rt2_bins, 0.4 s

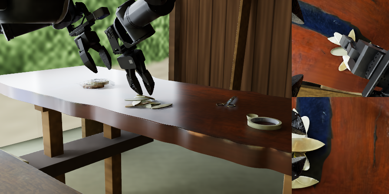R 467 38 35, 40 -12 -91, 2 -99 14, 43. L 391 176 103, 17 -49 -86, -94 -34 1, 92. Camera -432 -838 300, 70 68 -22, 70 -72 0

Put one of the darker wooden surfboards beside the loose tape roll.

0 128 128 122 128 128 128 137 128 128 128 128 128 128 0
